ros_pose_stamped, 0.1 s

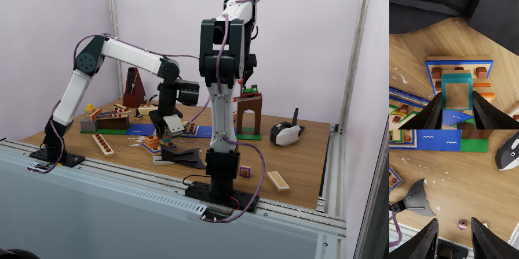R 255 -257 263, 27 12 -95, 35 -94 -2, 35. L 195 -15 68, 14 22 -97, -86 51 -1, 30. Camera -722 -550 503, 85 38 -37, 41 -91 0
right_pose: {position: {x: 0.2549, y: -0.2574, z: 0.2629}, orientation: {x: -0.973, y: -0.177, z: -0.146, w: 0.036}}
right_gripper: {position: 0.0346}
left_pose: {position: {x: 0.1952, y: -0.0152, z: 0.0681}, orientation: {x: -0.493, y: 0.860, z: 0.060, w: 0.116}}
left_gripper: {position: 0.0304}

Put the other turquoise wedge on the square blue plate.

right_pose: {position: {x: 0.2549, y: -0.2575, z: 0.2630}, orientation: {x: -0.973, y: -0.176, z: -0.146, w: 0.036}}
left_pose: {position: {x: 0.1951, y: -0.0131, z: 0.0661}, orientation: {x: -0.493, y: 0.860, z: 0.061, w: 0.116}}
left_gripper: {position: 0.0187}
